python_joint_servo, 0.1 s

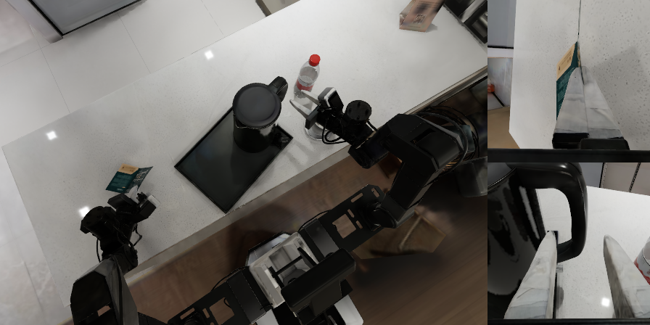R joints 4 110 -17 -83 14 -3, 410 -273 205, 94 29 -20, 29 -96 -1, 40. L joints 0 116 -41 -38 -23 81, 438 277 118, 71 -39 -59, -68 -16 -72, 1. Camera 174 56 955, 20 -12 -97, -51 -86 0
right.servo_j([0.068, 1.928, -0.303, -1.447, 0.236, -0.048])
right.gripper.move(0.040)
left.servo_j([-0.005, 2.027, -0.716, -0.665, -0.407, 1.412])
left.gripper.move(0.001)

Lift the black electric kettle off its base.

right.servo_j([0.073, 1.929, -0.303, -1.443, 0.232, -0.047])
right.gripper.move(0.041)
left.servo_j([-0.008, 2.020, -0.714, -0.667, -0.406, 1.406])
left.gripper.move(0.000)
